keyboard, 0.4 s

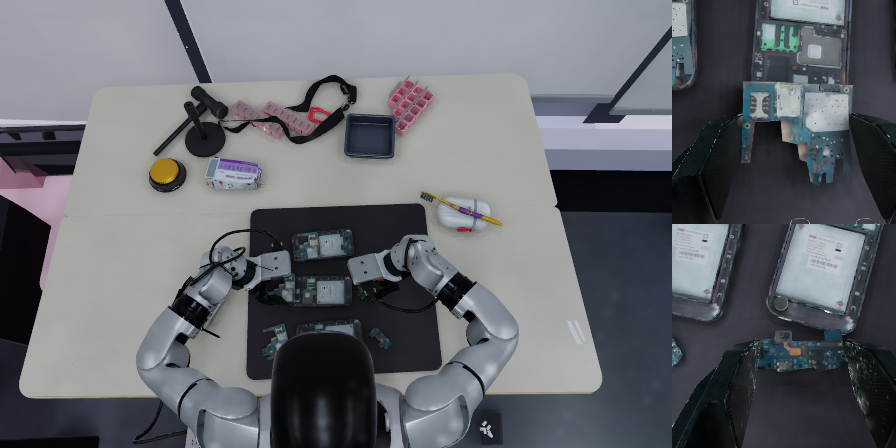R 35 952 258, -55 81 -18, -29 2 96, 48. L -129 958 260, 56 83 -4, 7 -10 -99, 59. Camera 989, -2 92 38, 100 2 0

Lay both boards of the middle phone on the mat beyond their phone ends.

R> d9 f15 w1 q4 x11 L> a18 f13 w1 q1 x11
